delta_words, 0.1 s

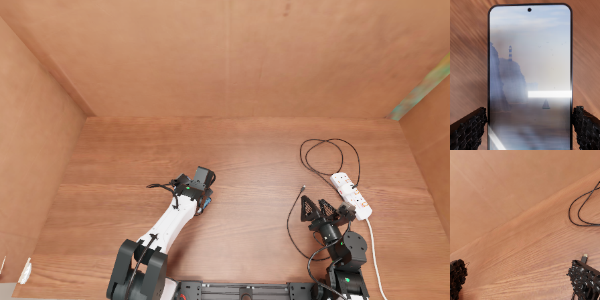R 285 743 205, -19 20 96, 82 58 5, 93. L -130 858 255, -16 94 30, 70 -11 71, 75. Camera 934, -1 88 47, 100 2 0

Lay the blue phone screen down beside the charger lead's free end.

R left 24 up 18 away 14 tipnear 2 ccw 7 tipleft 7 L right 32 up 56 away 9 tipaway 6 cw 4 tipright 9 close 40
